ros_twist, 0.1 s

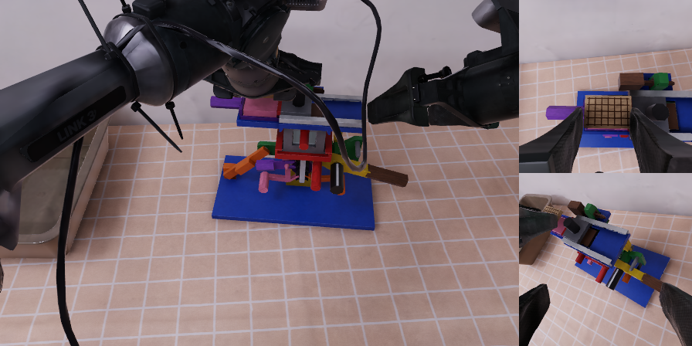R 392 -145 234, 48 58 -66, 41 -81 -41, 100. L 462 24 223, 64 -7 -77, -11 -99 0, 43. Camera 14 18 543, 68 2 -73, -1 -100 -3

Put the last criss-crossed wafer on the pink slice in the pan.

right_twist: {linear: {x: 0.000, y: 0.000, z: 0.000}, angular: {x: 0.00, y: 0.00, z: 0.00}}
right_gripper: {position: 0.100}
left_twist: {linear: {x: 0.000, y: 0.000, z: 0.000}, angular: {x: 0.00, y: 0.00, z: 0.00}}
left_gripper: {position: 0.040}
